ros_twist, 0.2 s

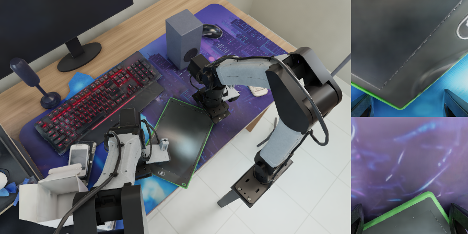R 267 -255 13, 0 -1 -100, -99 14 0, 82. L 278 49 13, 1 2 -100, -91 41 0, 66. Camera 53 90 766, 33 -29 -90, -66 -75 0

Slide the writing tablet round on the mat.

right_twist: {linear: {x: 0.053, y: 0.012, z: 0.000}, angular: {x: -0.01, y: 0.03, z: 0.51}}
right_gripper: {position: 0.082}
left_twist: {linear: {x: -0.109, y: 0.001, z: 0.003}, angular: {x: -0.01, y: -0.01, z: 0.55}}
left_gripper: {position: 0.066}
